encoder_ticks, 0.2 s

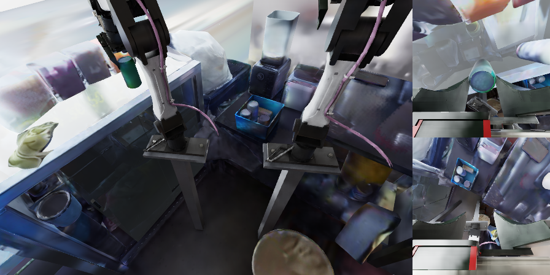R joints -12 85 111 -87 -5 -10, 274 -259 586, 49 -2 -87, -1 -100 1, 70. L joints 45 88 84 -57 0 0, 247 452 471, 35 34 -87, 70 -71 0, 63. Camera -423 -3 818, 65 16 -74, 16 -98 -7
1914,3012,3309,1057,1992,1934,70,2559,3046,3003,1401,2049,2049,63

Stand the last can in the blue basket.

1914,3012,3309,1057,1992,1934,70,2559,3052,3037,1378,2049,2049,21
